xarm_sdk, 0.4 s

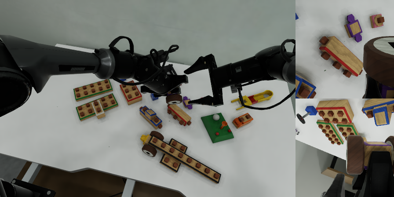R 383 -79 215, 1 77 -64, -90 -27 -33, 91. L 387 -28 175, 38 -45 -81, 6 -86 51, 31. Camera 21 -22 643, 56 12 -82, 21 -98 0
right.set_servo_cartesian([383.2, -79.3, 215.2, -152.5, 43.7, -53.5])
right.set_gripper_position(771)
left.set_servo_cartesian([387.0, -27.9, 175.0, 147.9, -17.7, 14.5])
left.set_gripper_position(265)

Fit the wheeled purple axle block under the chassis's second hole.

right.set_servo_cartesian([386.8, -64.6, 202.9, -153.9, 44.7, -55.9])
right.set_gripper_position(776)
left.set_servo_cartesian([387.4, -28.2, 175.6, 147.8, -17.7, 14.5])
left.set_gripper_position(0)
